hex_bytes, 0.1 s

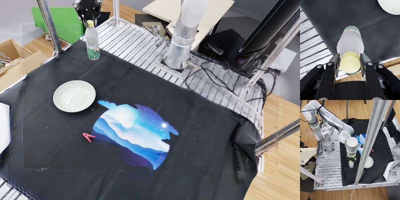R -218 520 810, 0 100 0, -82 1 -57, 32. Camera 800, 10 80 60, 99 -12 0

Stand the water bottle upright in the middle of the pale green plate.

8C992080980B80374DFFB
